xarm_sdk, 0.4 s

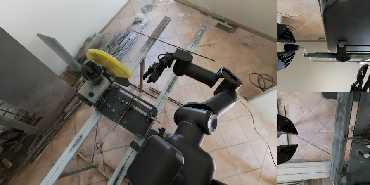R 330 -440 97, 33 26 -91, 94 0 35, 21. L 65 -191 76, 0 -95 -30, 0 -30 95, 19. Camera 134 -17 1025, 19 -31 -93, -85 -53 0
right.set_servo_cartesian([330.1, -440.0, 96.8, 159.1, -14.2, 95.2])
right.set_gripper_position(172)
left.set_servo_cartesian([64.5, -191.2, 76.4, 107.3, 0.1, 0.0])
left.set_gripper_position(150)

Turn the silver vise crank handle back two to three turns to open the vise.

right.set_servo_cartesian([330.3, -439.8, 97.1, 159.1, -14.2, 95.1])
right.set_gripper_position(176)
left.set_servo_cartesian([64.4, -213.8, 37.9, 113.7, 0.0, 0.0])
left.set_gripper_position(142)
